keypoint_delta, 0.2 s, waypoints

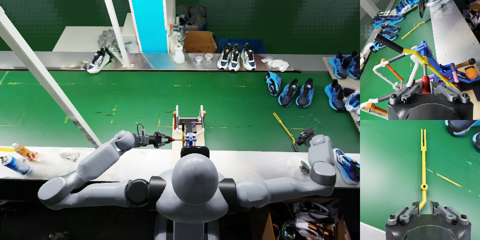R 812 1277 655, 12 84 53, 89 -33 32, 22. L -60 1062 544, 76 57 30, -1 48 -88, 16. Camera 1330, -1 84 54, 100 1 0

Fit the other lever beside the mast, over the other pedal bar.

R502502500505499500497502497 L500500500500492515499508486
